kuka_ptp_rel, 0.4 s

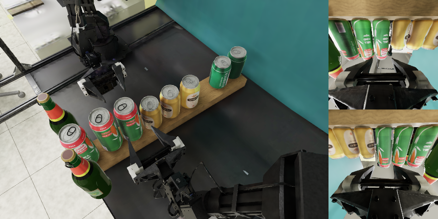R joints 36 14 50 44 -71 163, -138 -50 159, 8 100 1, -100 8 1, 63. L joints -38 7 69 -34 -78 -171, -121 126 158, -8 -100 0, 100 -8 1, 63. Camera -245 -313 699, 32 45 -83, 79 -62 -3

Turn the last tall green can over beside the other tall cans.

R: PTP_REL {A1 0.01, A2 -0.04, A3 -0.15, A4 -0.13, A5 0.04, A6 0.13}
R: GRIP(63.6)
L: PTP_REL {A1 0.07, A2 -0.29, A3 0.01, A4 -0.08, A5 0.43, A6 -0.03}
L: GRIP(63.6)
